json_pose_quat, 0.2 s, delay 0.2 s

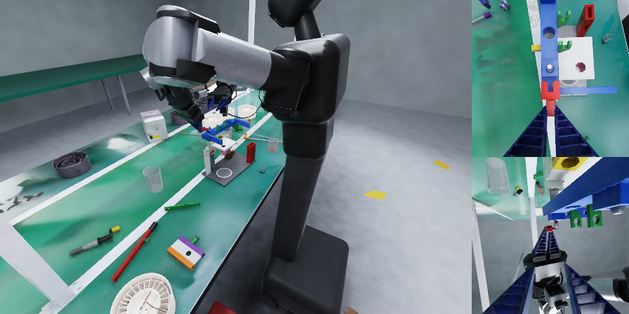R 376 36 292, -19 94 -30, -98 -18 6, 41. L 355 163 251, -7 -48 -88, -99 14 0, 11. Camera -163 769 644, 41 -72 -56, -87 -50 0
{"right": {"position": [0.376, 0.036, 0.292], "rotation": [0.361, -0.608, 0.529, 0.469], "gripper": 0.041}, "left": {"position": [0.355, 0.163, 0.251], "rotation": [0.189, 0.634, -0.732, 0.164], "gripper": 0.011}}

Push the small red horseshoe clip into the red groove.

{"right": {"rotation": [0.362, -0.608, 0.529, 0.469], "gripper": 0.042}, "left": {"position": [0.355, 0.160, 0.245], "rotation": [0.188, 0.637, -0.729, 0.164], "gripper": 0.000}}
